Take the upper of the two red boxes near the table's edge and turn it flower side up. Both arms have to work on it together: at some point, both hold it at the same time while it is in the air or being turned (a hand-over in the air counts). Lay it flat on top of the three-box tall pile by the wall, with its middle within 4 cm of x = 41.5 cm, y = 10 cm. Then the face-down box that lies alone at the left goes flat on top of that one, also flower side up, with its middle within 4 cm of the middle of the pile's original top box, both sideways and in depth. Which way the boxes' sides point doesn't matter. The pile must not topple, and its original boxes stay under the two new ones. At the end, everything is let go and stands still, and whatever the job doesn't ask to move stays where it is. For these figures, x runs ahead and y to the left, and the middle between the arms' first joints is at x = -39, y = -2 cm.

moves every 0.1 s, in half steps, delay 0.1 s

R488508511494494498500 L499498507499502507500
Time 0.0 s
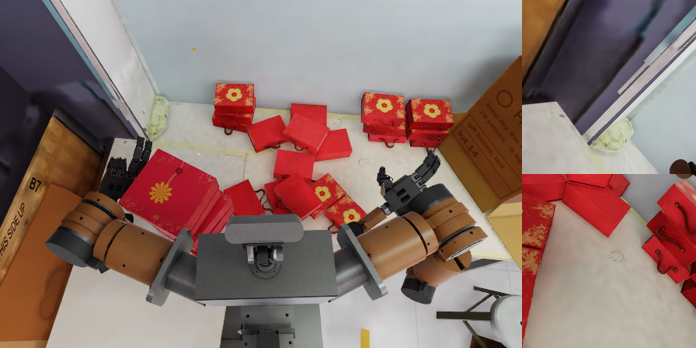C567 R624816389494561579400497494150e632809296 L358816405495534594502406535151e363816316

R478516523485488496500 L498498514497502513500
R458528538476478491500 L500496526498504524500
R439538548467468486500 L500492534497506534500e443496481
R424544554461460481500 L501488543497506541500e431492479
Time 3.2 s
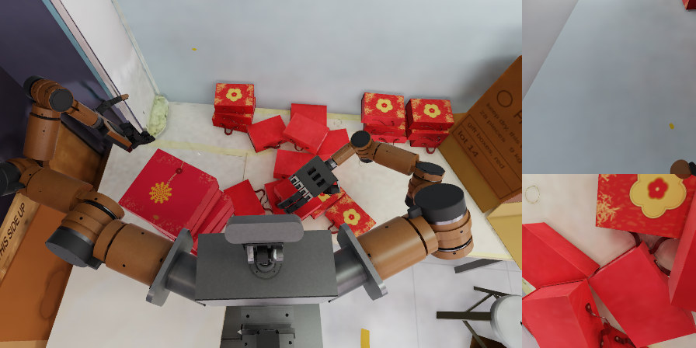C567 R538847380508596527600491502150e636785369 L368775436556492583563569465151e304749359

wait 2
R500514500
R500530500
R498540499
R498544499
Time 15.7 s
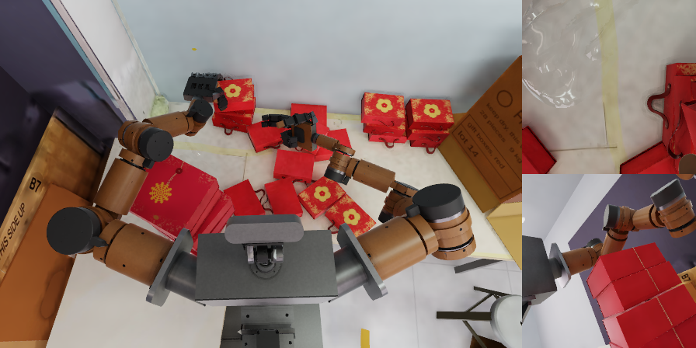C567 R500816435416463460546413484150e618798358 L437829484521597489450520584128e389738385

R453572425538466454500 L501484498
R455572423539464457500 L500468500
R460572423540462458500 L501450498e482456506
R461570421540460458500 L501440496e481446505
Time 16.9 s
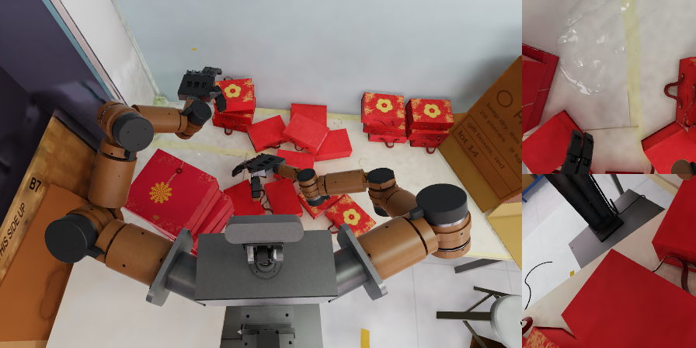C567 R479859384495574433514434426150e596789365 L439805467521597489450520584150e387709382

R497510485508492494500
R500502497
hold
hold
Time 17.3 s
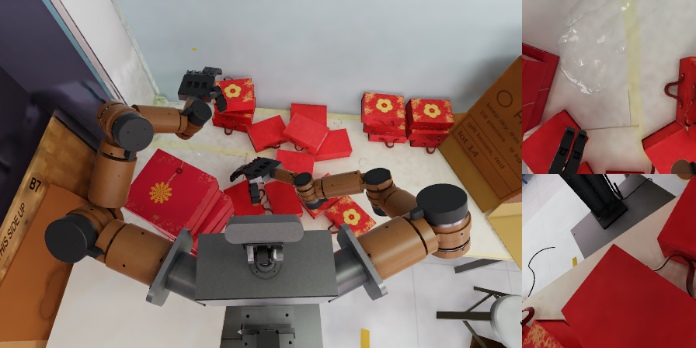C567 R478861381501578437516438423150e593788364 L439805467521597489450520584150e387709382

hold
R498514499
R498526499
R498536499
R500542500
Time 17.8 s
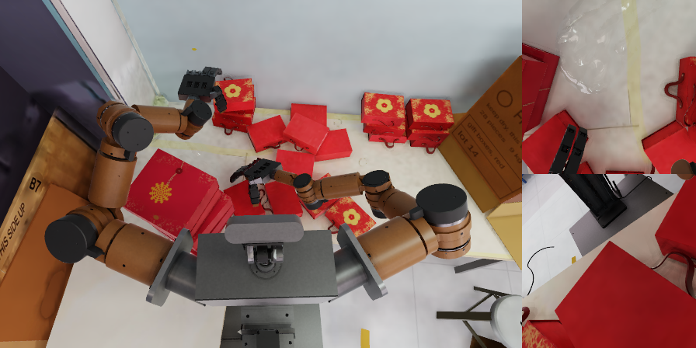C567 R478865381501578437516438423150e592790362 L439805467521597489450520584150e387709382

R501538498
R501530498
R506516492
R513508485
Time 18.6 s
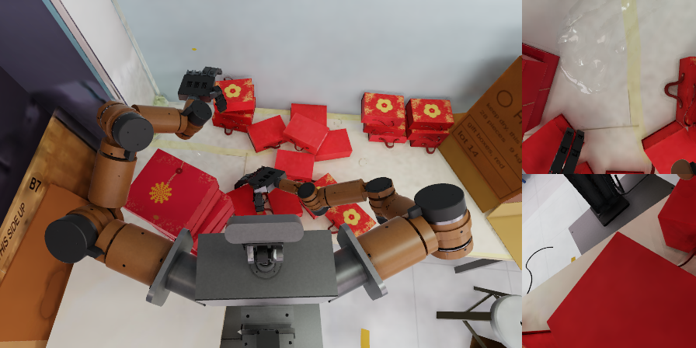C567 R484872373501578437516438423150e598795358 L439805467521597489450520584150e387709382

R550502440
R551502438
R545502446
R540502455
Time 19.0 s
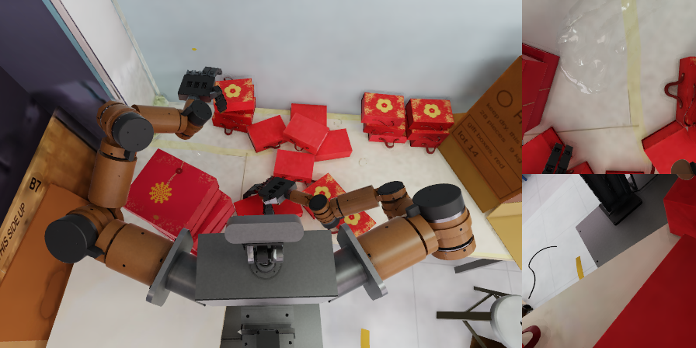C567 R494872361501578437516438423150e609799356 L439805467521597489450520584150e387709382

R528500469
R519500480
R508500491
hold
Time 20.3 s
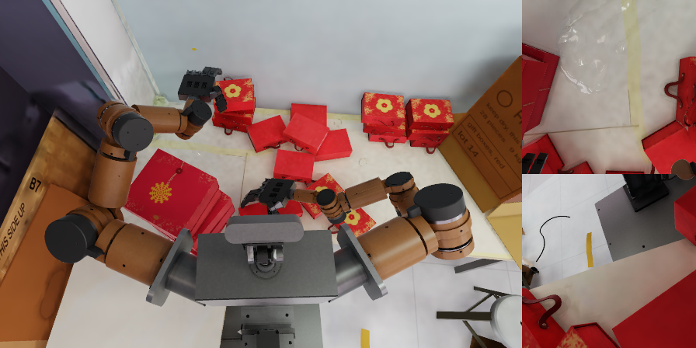C567 R496861354518583447542445428150e614793363 L439805467521597489450520584150e387709382

R496510483532434506494
R491514480536436507500
R488518477539436509500
R487520479534446512500
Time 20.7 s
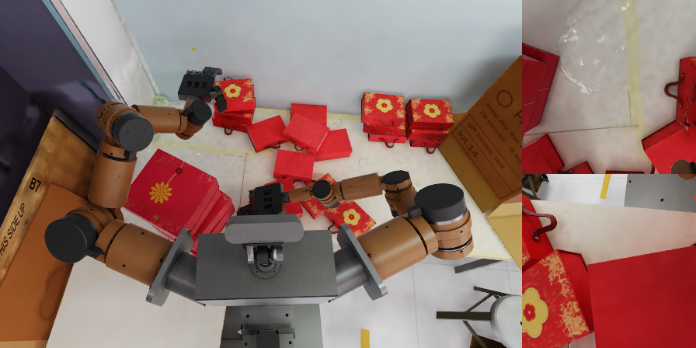C567 R495863350532594486578465448144e611793363 L439805467521597489450520584150e387709382

R485518480530456514500
R490514484521470509500
R493508489512482507500
R497504495505492504500
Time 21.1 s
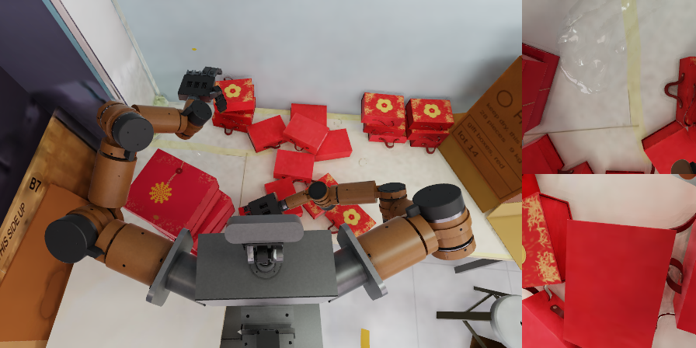C567 R492867347524596514593482468144e608798356 L439805467521597489450521584150e387708382

hold
hold
hold
R500512500
R499522502
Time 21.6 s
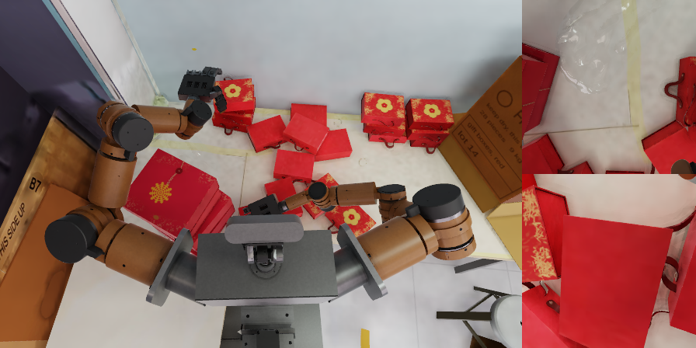C567 R492868347523596516594483470144e607800354 L439805467521597489450521584150e387708382

R498532499
R500540497
R500538497
R500532497
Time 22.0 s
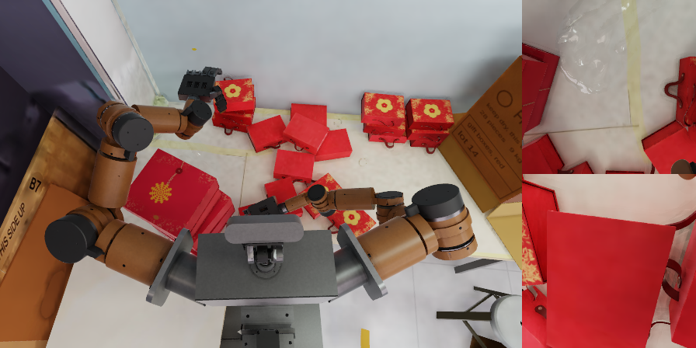C567 R492875347523596516594483470144e605802349 L439805467521597489450521584150e387708382

R500524497
R500518497
R498510499500500500484
R497502497500500500484
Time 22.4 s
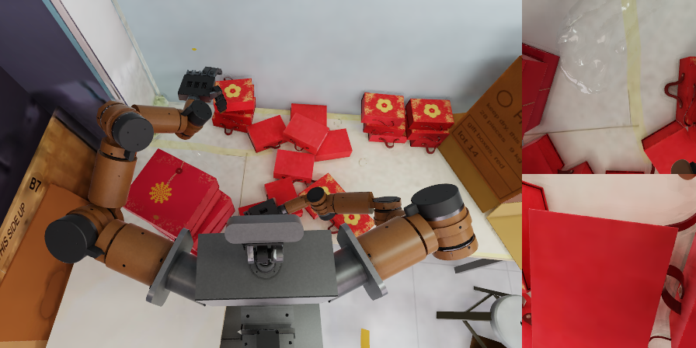C567 R492880347523596516594483470137e603803346 L439805467521597489450521584150e387708382

R494500498500500500481
R491500498500500500482
R487500497500500500484
R484500494500500500491
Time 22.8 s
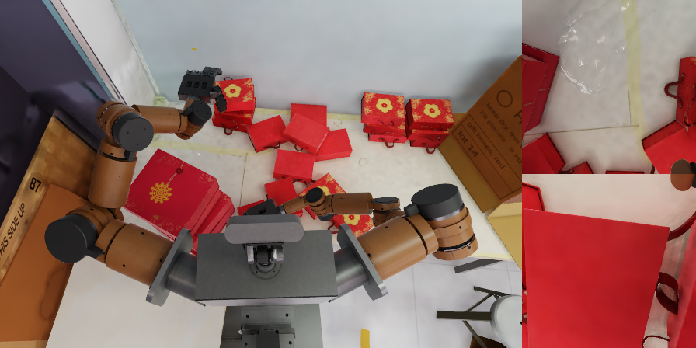C567 R490880346523596516594483469109e602803345 L439805467521597489450521584150e387708382

R488494495500500500494
R496488499
R500472500e514488530
R502458501e520482542
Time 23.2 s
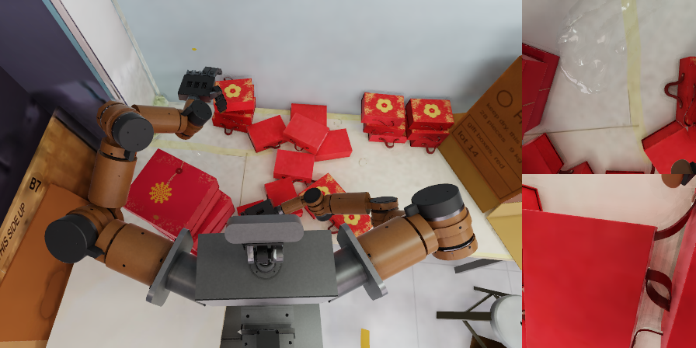C567 R488877345523596515594483469102e601802347 L439805467521597489450521584150e387708382

R503444503
R500432503
R500438503
R502446504
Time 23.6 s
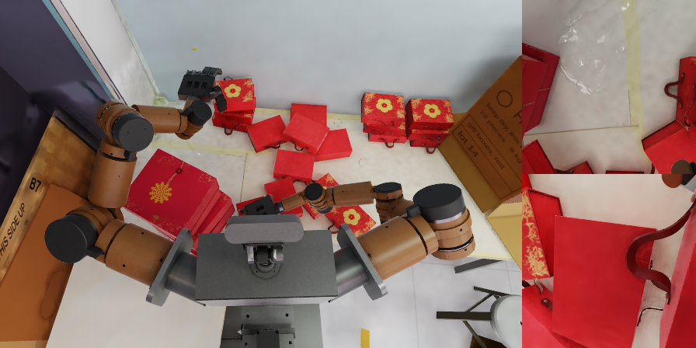C567 R488865345523596515594482469102e604797357 L439805467521597489450521584150e387708382

R500470503
R500494503
hold
hold
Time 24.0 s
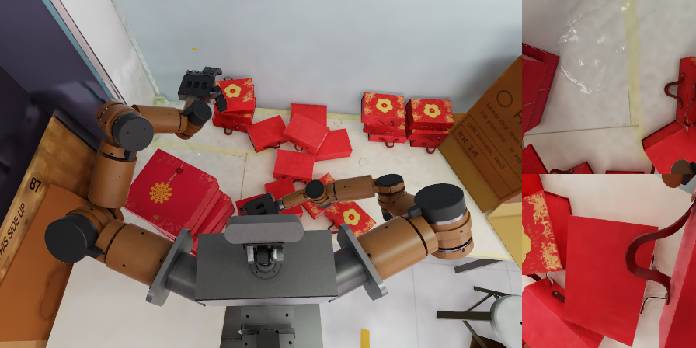C567 R489860346523596516594483470102e606794362 L439805467521597489450521584150e387708382

R503492515493508499500 L503498500500498497500
R504482529487514500500 L507496498499498494500
R506466555476526501500 L515492494496494489500
R510454576465538502500 L519490493494492485500
R512444595458546504500 L523486491494490482500
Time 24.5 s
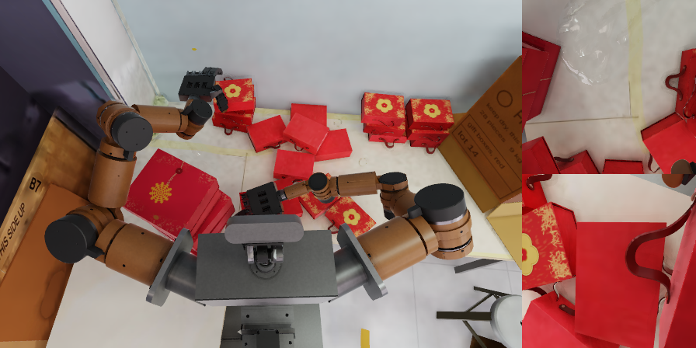C567 R490854354524597497588477458102e609793364 L441804466528595488449525582150e386708382

R510436604452550504500 L526484490492488478500
R506434606452550507500 L528482492492488478500
R503434606454550509500 L526484490494488479500
R501434605451550512500 L527484489492488478500
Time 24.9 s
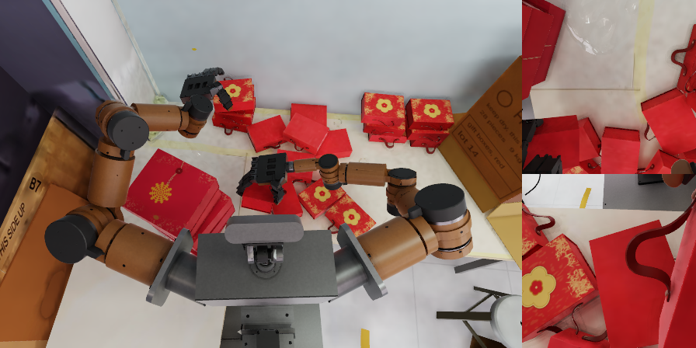C567 R491840376510589455569461439102e616790367 L447800464544589486447538576150e386708382

R501434605452550514500 L527484489491488480500
R501436605450548516500 L527482489491488480500
R501436605452546517500 L527482489492488478500
R502436603452546520500 L526482490492488478500
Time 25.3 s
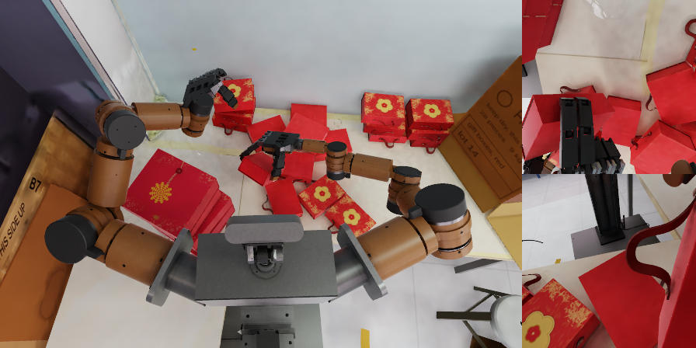C567 R491826399478564426551443435102e618789368 L453797462559579486448551568150e385708382

R502436603450546523500 L527482489491488480500
R505436603448544525500 L527482489491488480500
R505436603451542527500 L526482488491488480500
R508438603452540530500 L526482488491488480500
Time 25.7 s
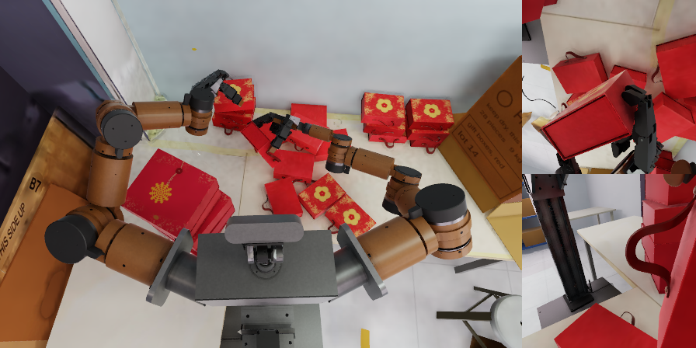C567 R492812422443526422541427445102e617790368 L459793459572568487451564559150e385708382

R509438601450538532500 L527480489491488480500
R514438602449538533500 L526480488491488480500
R515438601449536536500 L526482488491490480500
R518438601452534538500e470490508 L526482488490490481500
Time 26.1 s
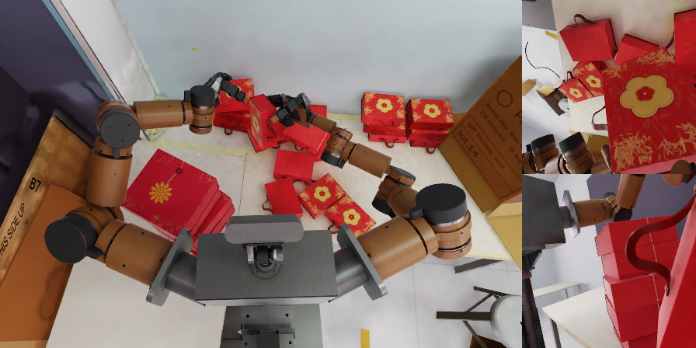C567 R495798445421481442547420463102e612790368 L464789457583554490457575550150e385708383

R519438599453534541500e467488509 L526480488490488481500
R518448588458530535500 L523482488491488482500
R517450577462524533500 L520484488492490485500
R512462554473516527500 L515488492493494489500
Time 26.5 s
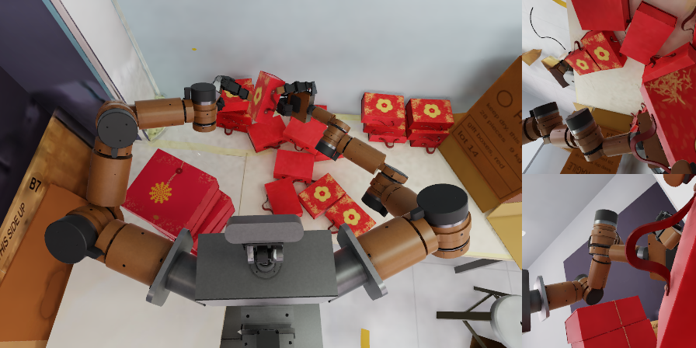C567 R499786465422443475562425477102e605788369 L469785454591542494464584541150e386708383

R507476535483512517500 L511492496496496492500
R504490517492506509500 L504498498e508490494
Le508488494
hold
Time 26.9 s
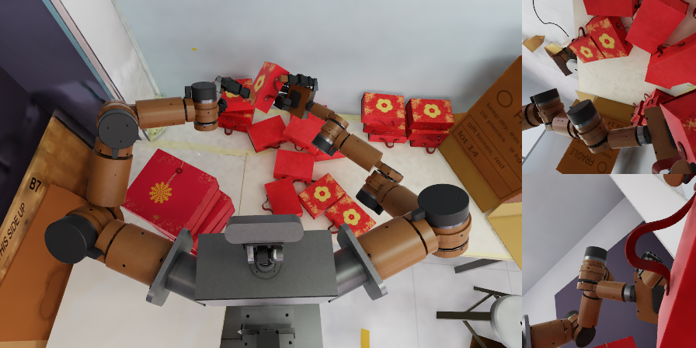C567 R501782472428432487569430480102e601787370 L471783453593537495467587538150e387708382

hold
hold
L506496502497502503500
L512492505495502506500
L519500503
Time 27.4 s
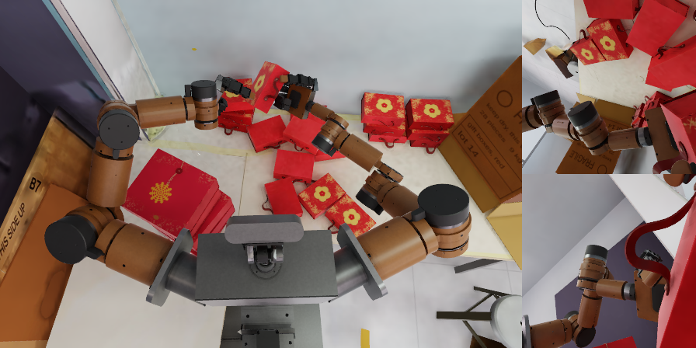C567 R501782472428432487569430480102e601787370 L472783454592539494466586537150e388708382

L524508499496500502500
L529520496
L535526495
L534526494
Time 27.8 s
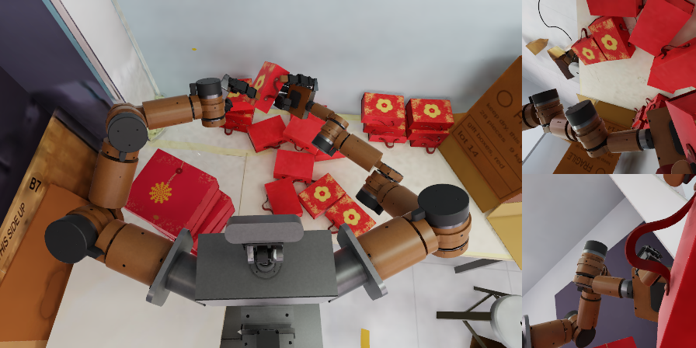C567 R501782472428432487569430480102e601787370 L478785453591540493465587535150e393711381

L531524494
L525520495
L517516496
L508510499500500500479
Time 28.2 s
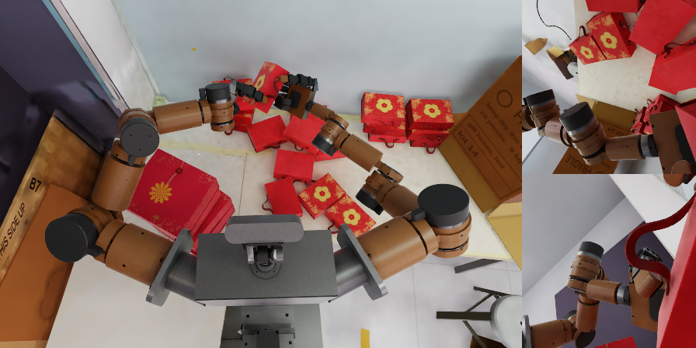C567 R501782472428432487569430480102e601787370 L484790452591540493465587535150e398715380

L502504501500500500479
L496504505500500500481
L496506507500500500482
L495510509500500500486
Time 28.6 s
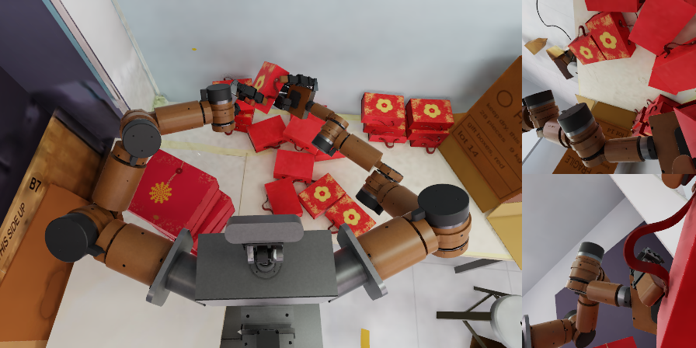C567 R501782472428432487569430480102e601787370 L484791453591540493465587535113e399717380

L493512512500500500491
L494508508500500500495
hold
hold
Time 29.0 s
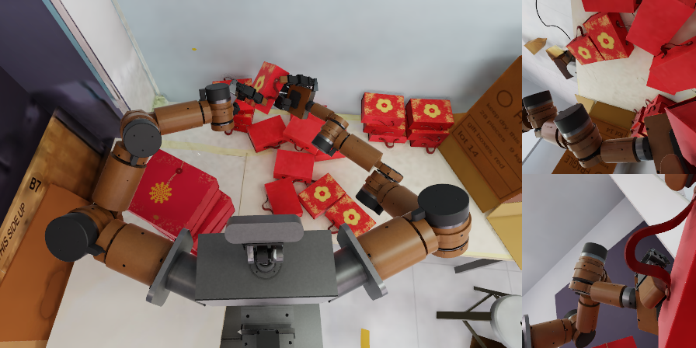C567 R501782472428432487569430480102e601787370 L483792455592539493465587535101e398718381

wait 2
R502494494500500500511
R505490488500500500511
R505492491500500500524
R505494494500500500520
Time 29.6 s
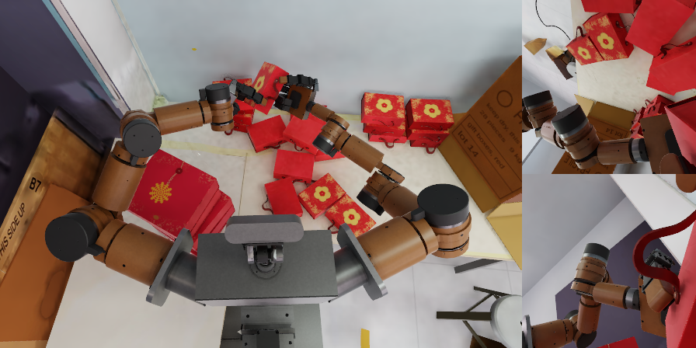C567 R501780470428432487569430480119e602788369 L483792455592540493465587535101e398718381

R504496495500500500526
R503498497500500500518
R517510496500500500506
R531520494
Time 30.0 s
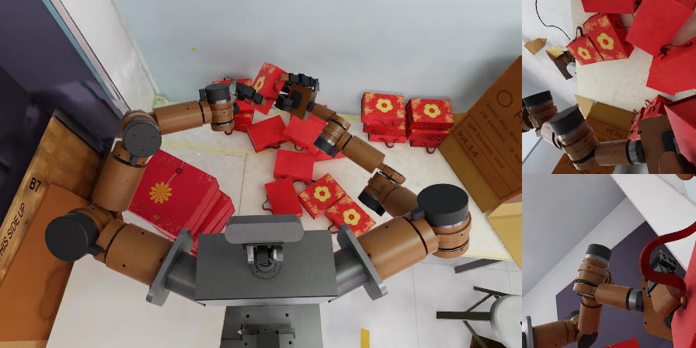C567 R502780469428432487569430480150e604789369 L483792455591540493465587535101e398718381

R549532494 L488504511505504507500
R560542493 L475510524510510513500
R566548492 L450518544515520526500
R567550491 L429524561520526535500
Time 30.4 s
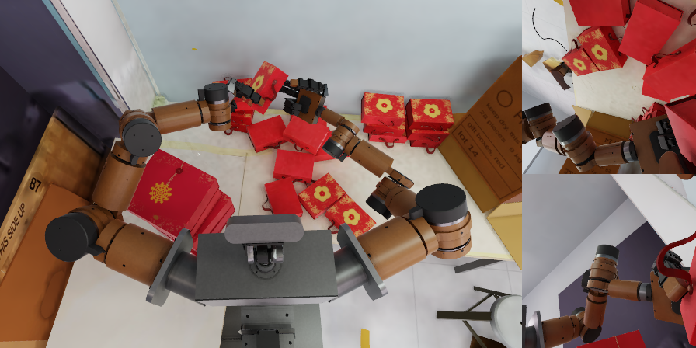C567 R513787468428432487569431480150e613793366 L479794458587548489460582542101e396718382

R555540494 L412526572524530543500
R541530495 L401530576526534550500
R524516496 L396528575526532550500
R511508499 L393526572525532552500
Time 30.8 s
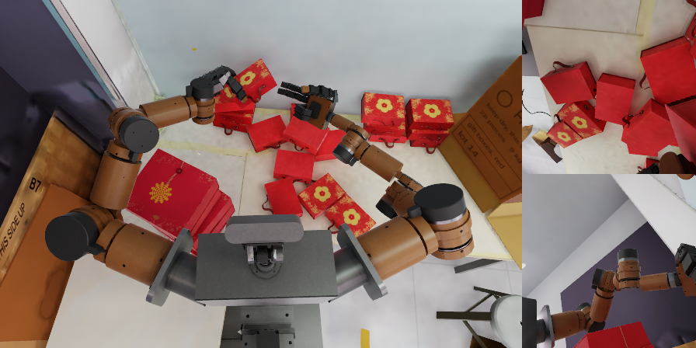C567 R523794466428432487569430480150e621795363 L459800474561577482450555567101e389719384

R503504500 L399520565520528548500e464512512
L410514558517524542500e468514510
L436510540511516530500
L457506524509510520500
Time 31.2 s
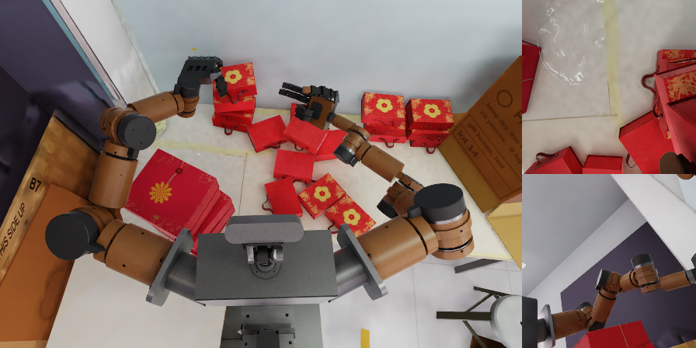C567 R524795466428432487569430480150e622795363 L440804487528595486451527583101e383721386

L480502512505506509500
L495502503
hold
hold
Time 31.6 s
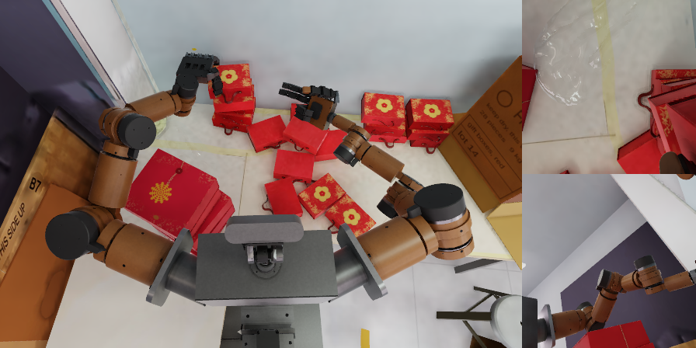C567 R524795466428432487569430480150e622795363 L436805489521597488453521586101e382722386

hold
L503508505498498499500
L505516509
L506524508500498497500
L505528509
L503526505
